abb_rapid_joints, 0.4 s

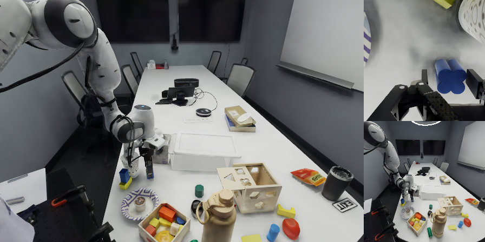R joints 22 49 -6 -122 20 169 25, 498 116 38, -3 -1 -100, 46 89 -3, 56. Camera 153 -473 664, 62 64 -46, 71 -70 0
MoveAbsJ [22.2,49.0,-5.8,-121.9,20.2,168.7,24.8], vmax, fine, tool0;
g_MoveTo 55.6;

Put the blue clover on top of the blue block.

MoveAbsJ [20.3,49.6,-3.9,-122.0,20.6,171.6,23.8], vmax, fine, tool0;
g_MoveTo 55.8;
